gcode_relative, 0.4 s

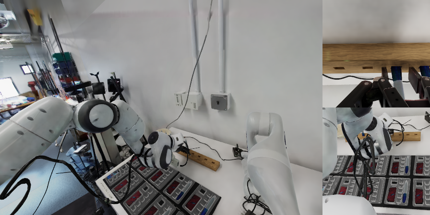R 774 157 48, 71 12 -70, -17 98 0, 37. Camera 290 -402 644, 50 80 -34, 81 -57 -16

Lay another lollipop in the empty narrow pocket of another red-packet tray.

G91 G1 X-0.1 Y0.4 Z0.5
